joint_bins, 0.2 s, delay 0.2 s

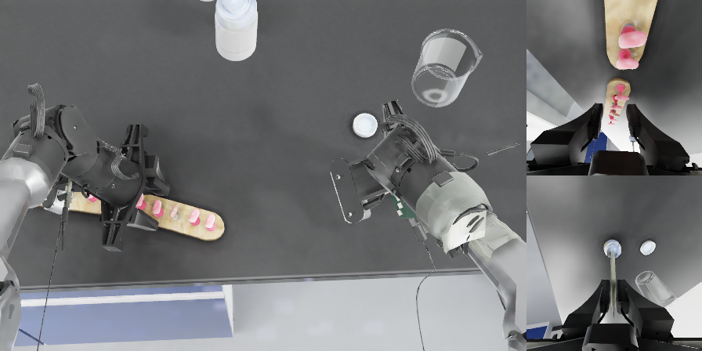R joints 26 106 -71 -26 54 -63, 371 -196 80, 30 -25 -92, 93 29 23, 7. L joints -11 116 -76 -28 60 -74, 349 139 40, -9 -40 -91, 98 -20 0, 33. Camera 11 13 1044, 35 -2 -94, -5 -100 0

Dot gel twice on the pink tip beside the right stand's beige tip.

128 126 124 130 133 125 0 127 129 127 128 128 130 87
